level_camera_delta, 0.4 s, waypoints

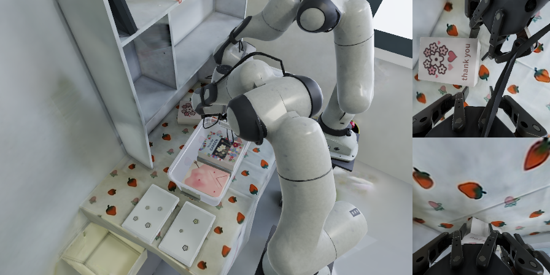R 29 961 923, -46 83 -31, 56 1 -83, 61. L 33 949 810, -9 99 12, 100 8 2, 57. Camera 989, 0 80 60, 100 0 0

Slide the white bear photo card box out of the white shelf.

R520500485500499500499 L520500520501503499501
